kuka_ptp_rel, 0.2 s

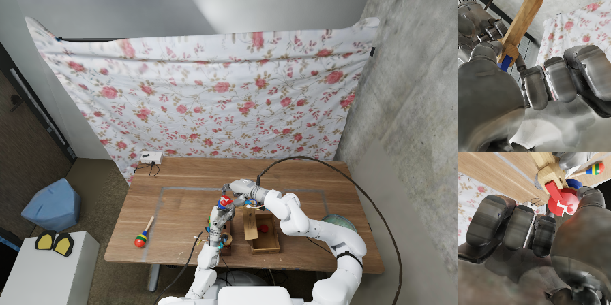R joints -2 -44 -41 -148 -10 -56 52, 432 67 426, -3 42 -91, -97 -23 -7, 44, tips -62 -136 235, -59 -192 236, -29 -144 135, -8 -146 131, 11 -151 124. L joints 71 15 25 -107 -33 -37 -7, 428 40 391, 1 -77 63, 100 -2 -5, 20, tips -65 151 222, -66 180 222, -32 151 125, -12 153 123, 9 160 116. Camera -103 62 1332, 67 0 -75, 0 -100 0

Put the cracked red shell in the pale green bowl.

R: PTP_REL {A1 -0.01, A2 -0.06, A3 0.13, A4 -0.04, A5 -0.08, A6 0.12, A7 0.01}
R: GRIP(0.0)
L: PTP_REL {A1 0.02, A2 -0.01, A3 -0.04, A4 0.05, A5 -0.02, A6 0.08, A7 0.10}
L: GRIP(0.0)
